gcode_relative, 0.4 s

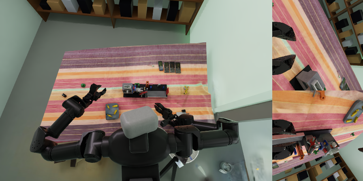R 283 -170 116, 69 57 -44, 63 -17 76, 20. L 445 285 209, 66 -31 -68, -54 -83 -15, 38. Camera 66 0 1286, 30 0 -96, -5 -100 -2

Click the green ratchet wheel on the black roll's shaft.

T1 G91 G1 X0.0 Y0.0 Z0.0 A0.0 B0.0 C0.0 S20.2
T2 G91 G1 X2.3 Y20.6 Z-0.7 A-1.0 B-0.9 C3.2 S39.3
